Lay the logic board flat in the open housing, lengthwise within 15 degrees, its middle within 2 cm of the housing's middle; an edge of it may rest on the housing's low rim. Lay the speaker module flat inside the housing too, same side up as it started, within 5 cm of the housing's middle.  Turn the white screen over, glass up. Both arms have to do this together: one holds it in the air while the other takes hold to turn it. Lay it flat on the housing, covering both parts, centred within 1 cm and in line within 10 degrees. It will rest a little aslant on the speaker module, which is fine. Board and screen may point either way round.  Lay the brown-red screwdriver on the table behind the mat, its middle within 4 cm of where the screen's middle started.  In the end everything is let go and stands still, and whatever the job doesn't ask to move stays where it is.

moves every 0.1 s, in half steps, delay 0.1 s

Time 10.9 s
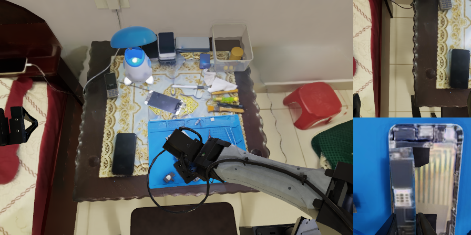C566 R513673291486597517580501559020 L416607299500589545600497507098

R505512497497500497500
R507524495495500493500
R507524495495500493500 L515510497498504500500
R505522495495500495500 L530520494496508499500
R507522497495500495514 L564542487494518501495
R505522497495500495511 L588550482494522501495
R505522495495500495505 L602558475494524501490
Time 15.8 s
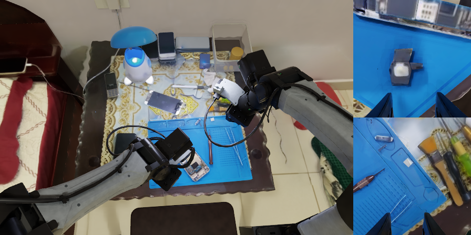C566 R546655325477596515557501582031 L495673284510599505575496434040

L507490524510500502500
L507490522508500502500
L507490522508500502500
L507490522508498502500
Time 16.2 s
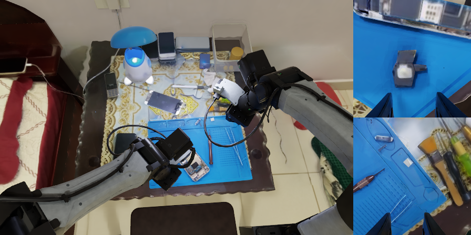C566 R546655325477596515557501582031 L495673285509599506574498433040

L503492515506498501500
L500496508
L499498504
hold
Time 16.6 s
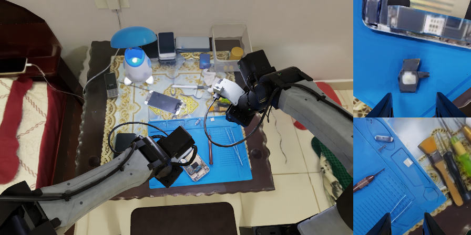C566 R546655325477596515557501582031 L496672287508599509575500433040

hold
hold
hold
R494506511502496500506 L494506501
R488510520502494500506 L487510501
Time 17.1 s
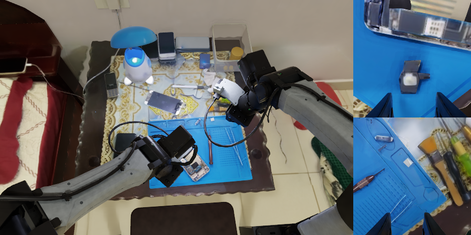C566 R546655326477596515557501582032 L496672287508599509575500433040

R477522540502486502516 L487522501
R467528556505480505513 L488534497
R465528558505478507515 L485544493
R467524548505480507509 L480548488495500505500
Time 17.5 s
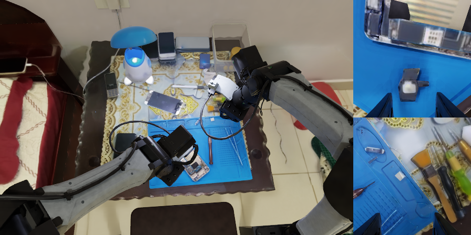C566 R542660333476596514552501585053 L497674288510599511575500433040

R474512535505484507507 L480536488495500505500
R480506524505486505500 L480526488495500505500
R487500514503490505500 L482518490
R490498508503492505500 L484518490
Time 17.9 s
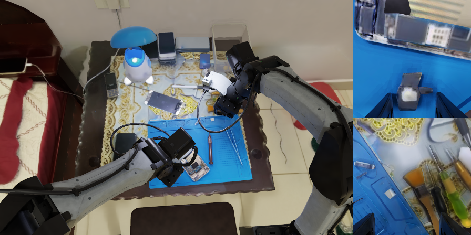C566 R540662338474596513547501588060 L497676288509599510575500433040

R491498504501496504500 L484518490497500503495
R493500503 L484518490497500503495
R493500503 L485514493498500502490
R494502501 L490506498498500502490
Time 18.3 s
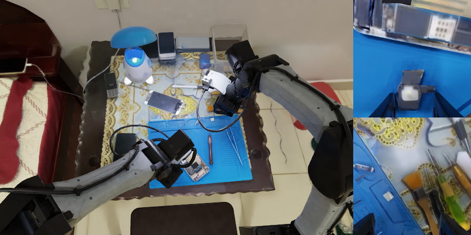C566 R539661338473595513546501589060 L496678287509599510574500433032

R496500501 L490506498498500502490
L491506496498500502490
L491506494498500502490
L493506494498500502490
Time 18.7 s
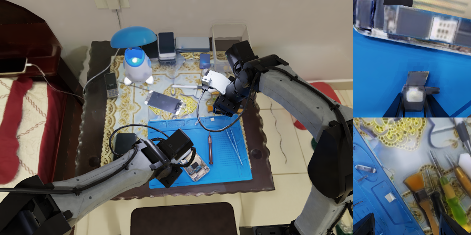C566 R539661338472595513545501589060 L496678288509599510574500433020

L493506494498500502490
L493506494498500502495
L493506494498500502495
L493490494498500502495
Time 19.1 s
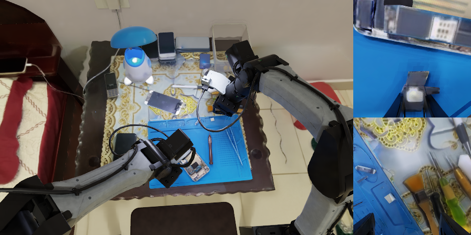C566 R539661338471595513545501589060 L496678288509599510574500433019

L495476497500498502505
L500448500
L507422506500500498500
L531412525506482491500
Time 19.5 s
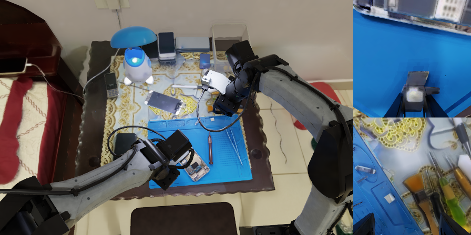C566 R539661338471595513545501589060 L492677285504600505574501433019

L554410544516464483500
L558428543516444483500
L553446538511432486500
L554460536509426488500
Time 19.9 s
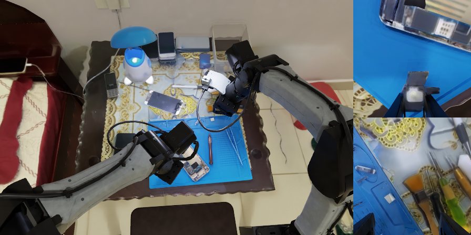C566 R539661338471595513545501589060 L496668289505599509586500449020

L554470532506424491500
L555474530506422491500
L556472533508422490500
L554470532508422490500
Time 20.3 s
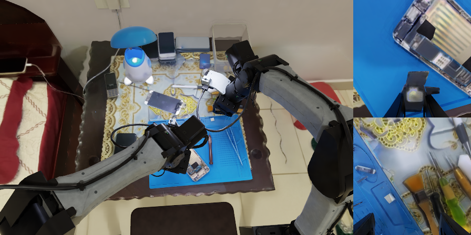C566 R539661338471595513545501589060 L502668293502599510598500482020

L554470532508422490500
L554472532510420490500
L555474530510420490500
L549476527508420490500
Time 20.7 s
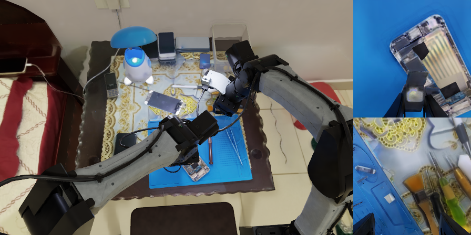C566 R539661338471595513545501589060 L507667297499599512598499519020

L547478527508422490500
L546486524508432491500
L546494522508442493500
L538508514507460497500
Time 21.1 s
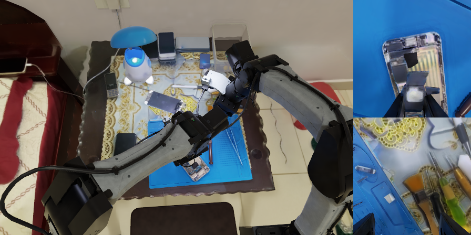C566 R539661338471595513545501589060 L511668300495599511586498551020

L528518510504476499500
L523514507504486499500
L523504507505492497500
L523492507507494497500
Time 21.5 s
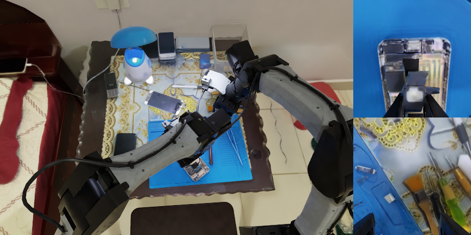C566 R539661338471595513545501589060 L511674300491599509581502558020

L525486507507496495500
L525484507507498495500
L527482508508498493500
L527482510508498493500
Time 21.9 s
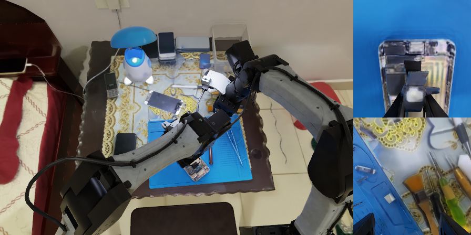C566 R539661338471595513545501589060 L511674300490599508581503559020

L525482507508498493500
L521484507507498495500
L513490505
L507494504
